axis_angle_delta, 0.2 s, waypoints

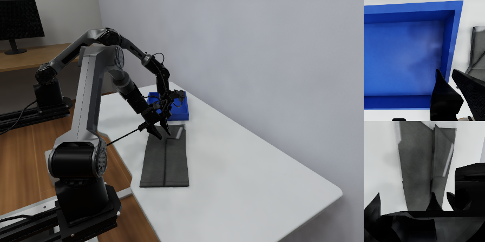R 345 10 65, 42 -26 -87, 75 -43 49, 36. L 457 196 35, 2 0 -100, -50 -87 -1, 30. Camera -19 -734 602, 45 74 -50, 85 -52 0

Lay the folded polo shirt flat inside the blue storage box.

right position: -0.4 -0.2 2.3; rotation: 0.14 0.98 0.12 7.5; gripper: 3.6
left position: -0.3 -0.1 3.0; rotation: 0.05 -0.95 -0.32 10.0; gripper: 3.0
